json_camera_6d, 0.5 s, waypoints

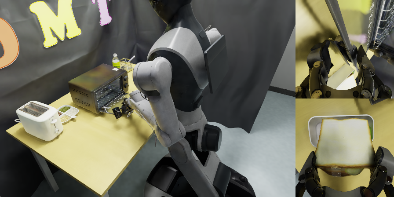R 40 -44 1416, -55 79 29, -54 -59 60, 108. L -153 59 1331, -41 23 88, -44 -90 3, 50. Camera 872, 0 -81 -58
{"right": {"position": [0.040, -0.044, 1.416], "rotation": [-0.642, -0.178, -0.745, -0.535, -0.592, 0.602], "gripper": 0.108}, "left": {"position": [-0.153, 0.059, 1.331], "rotation": [-0.799, 0.374, -0.471, -0.440, -0.897, 0.033], "gripper": 0.050}}

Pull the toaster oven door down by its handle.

{"right": {"position": [0.040, -0.044, 1.415], "rotation": [-0.642, -0.179, -0.746, -0.535, -0.592, 0.602], "gripper": 0.101}, "left": {"position": [-0.154, 0.048, 1.310], "rotation": [-0.809, 0.346, -0.475, -0.448, -0.886, 0.118], "gripper": 0.045}}
